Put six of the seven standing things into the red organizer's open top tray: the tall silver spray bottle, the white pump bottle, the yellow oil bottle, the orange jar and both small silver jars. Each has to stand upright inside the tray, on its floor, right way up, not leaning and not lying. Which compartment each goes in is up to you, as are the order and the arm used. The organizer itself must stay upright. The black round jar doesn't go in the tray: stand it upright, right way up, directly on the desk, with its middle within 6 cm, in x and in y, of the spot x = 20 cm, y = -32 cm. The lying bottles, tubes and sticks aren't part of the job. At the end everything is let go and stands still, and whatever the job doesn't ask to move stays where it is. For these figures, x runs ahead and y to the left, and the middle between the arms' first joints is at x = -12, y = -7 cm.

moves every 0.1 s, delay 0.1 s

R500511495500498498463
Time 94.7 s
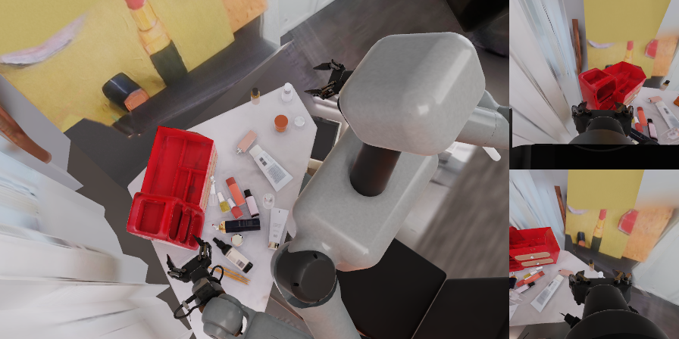C574 R542801415424559527535501594089e671732341 L448799281449558564578498563090e565756197

R501521490500497496463
R501530487498492493473
R500534486497487490492
R500522493498490493500
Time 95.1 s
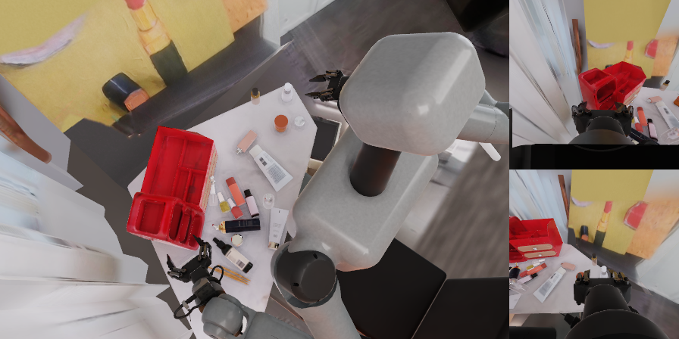C574 R543812410428567518525500597053e671731348 L448799281449558564578498563090e565756197

R499521492499490493500
R501529489499487490500
R499521492499490493500e497492538
R499521492499490493500e494491542
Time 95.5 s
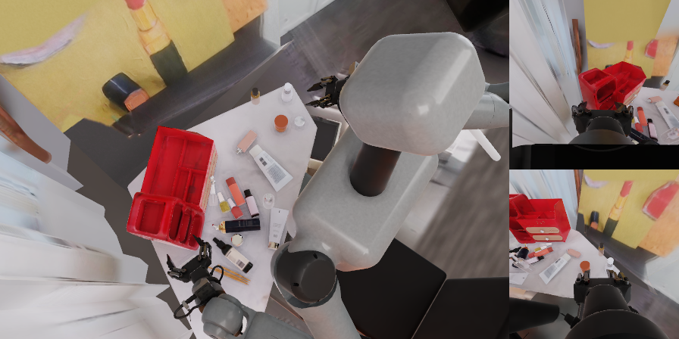C574 R543821407433574508511500599053e670730363 L448799281449558564578498563090e565756197

R501530487499487490500
R501522491499490493500
R499519492500491494500
R501522492501490493500
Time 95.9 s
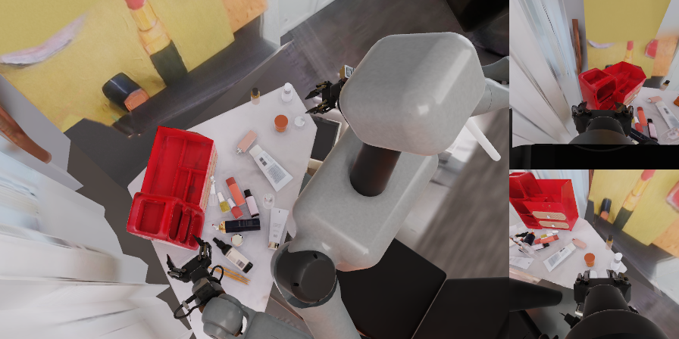C574 R544829404440580499499500600053e667728376 L448799281449558564578498563090e565756197

R500521492501490493500e484491542
R500512496500494496500e488490530
R500511494500496497500
R501512494500497497500
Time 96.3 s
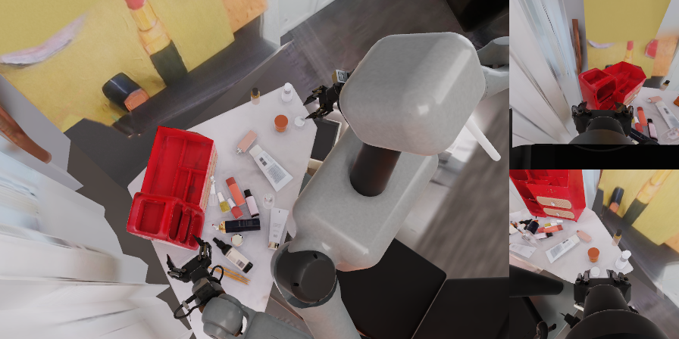C574 R544836401447584494488500599053e662726388 L448799281449558564578498563090e565756197

R501511494500497498500
R500508497500498498500
R500507497500498499500e492493516
R500506498501498499500e491491517
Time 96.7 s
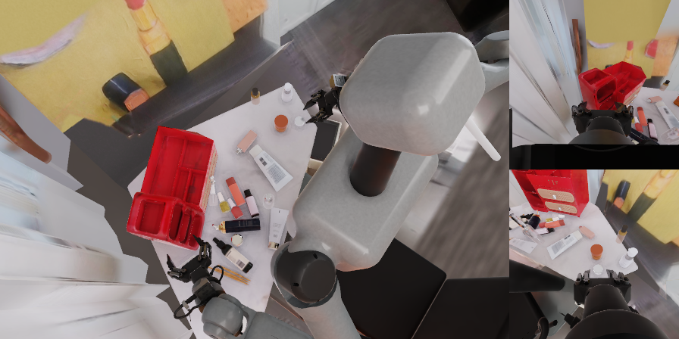C574 R543839399448585492485500599053e660725392 L448799281449558564578498563090e565756197

R503508496500498498500
R502508495500498498500
R500506498
R499502499
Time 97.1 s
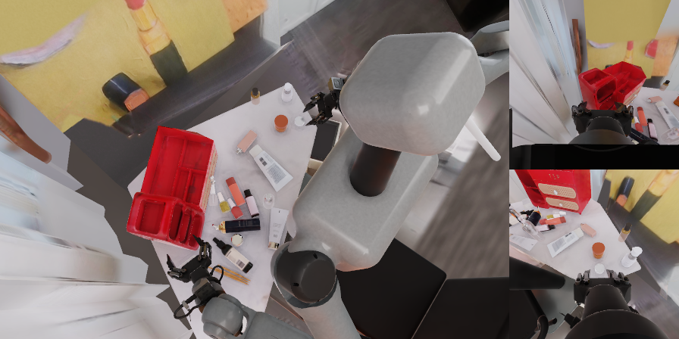C574 R544842398451586491483500599053e658724396 L448799281449558564578498563090e565756197

Re497497505
Re498497504
hold
hold
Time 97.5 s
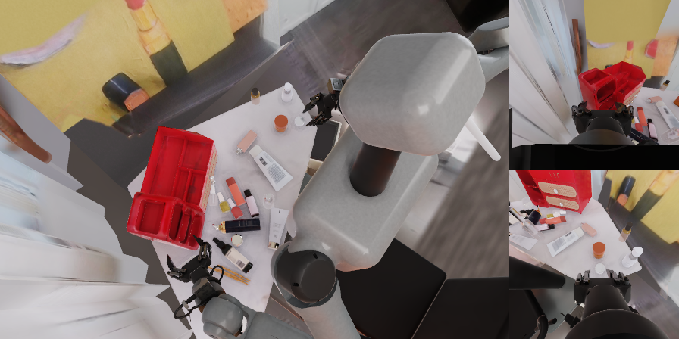C574 R544842398451587491483500599053e656723398 L448799281449558564578498563090e565756197

hold
R496508503
R493514504
R494513504
R494510502
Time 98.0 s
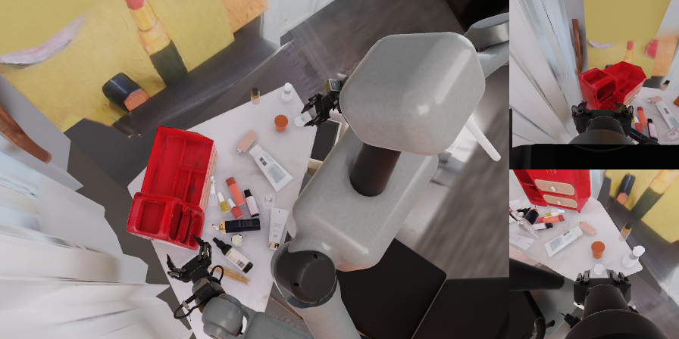C574 R542846398451587491483500599053e653724402 L448799281449558564578498563090e565756197

R494509501e486499517
R495508500e486498516
R497507500
R497506500
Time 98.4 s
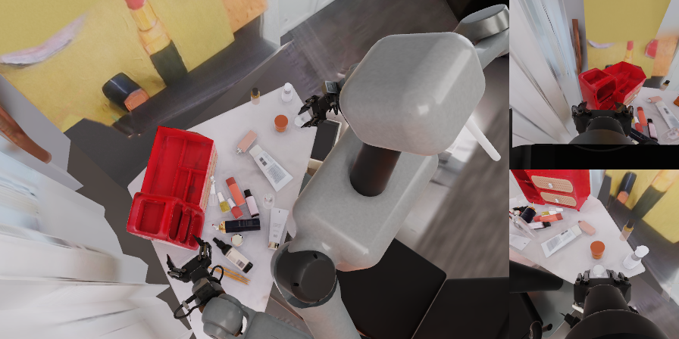C574 R541849398451587491483500599053e649724407 L448799281449558564578498563090e565756197

R497505501
R496505501
R496506501
R497504501
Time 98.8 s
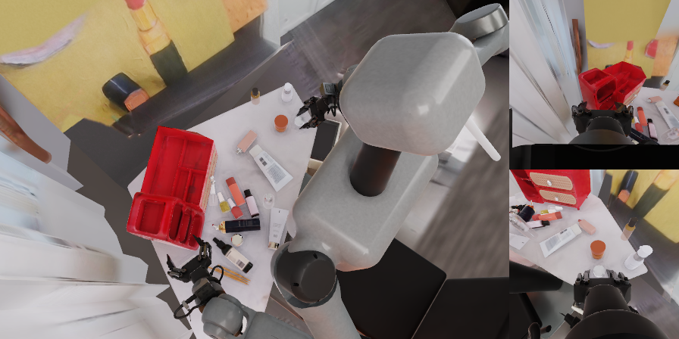C574 R539851398451586491483500598053e648726408 L448799281449558564578498563090e565756197

R499502501
Re503504496
Re503504496
hold
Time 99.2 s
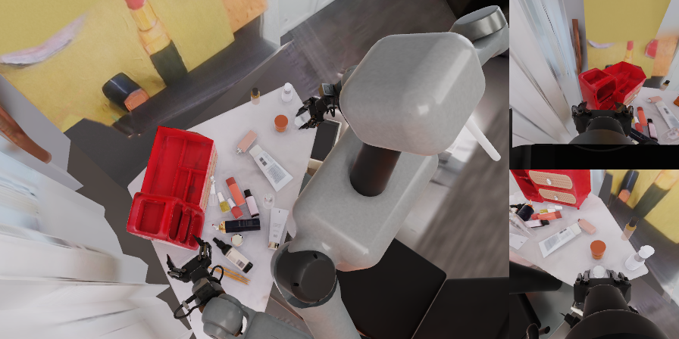C574 R539852398451586491483500598053e648727407 L448799281449558564578498563090e565756197

hold
hold
R500500501500500500460
R500500501500500500460
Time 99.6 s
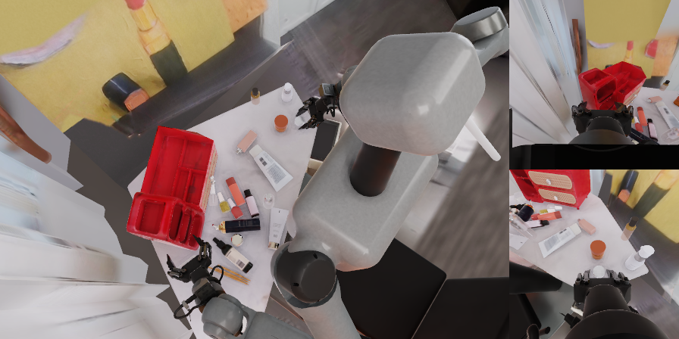C574 R539852398451586492483500599042e648728407 L448799281449558564578498563090e565756197

R500500500500499500460
R500500499500499500466
R500500500500500500466
R500500500500500500466
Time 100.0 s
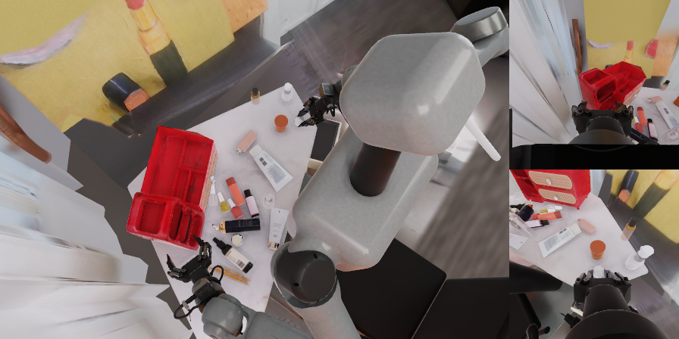C574 R539852398451586491482500598034e649726407 L448799281449558564578498563090e565756197

R500488500
R500476500
R498462497
R498455494
R482458490
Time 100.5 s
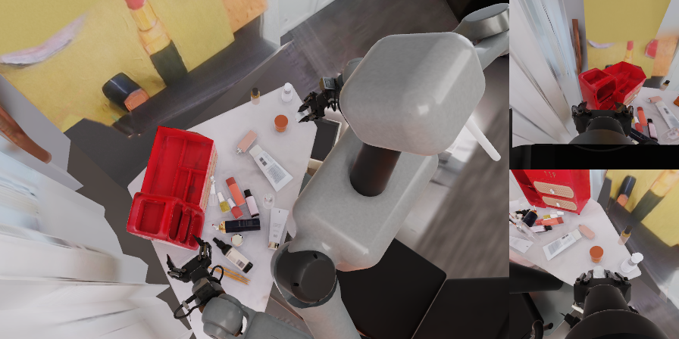C574 R538839399451587491482500598034e650722407 L448799281449558564578498563090e565756197

R467465487500500501490
R461471484e468487537
R463476485501497501490e459478543
R467482483500496500490
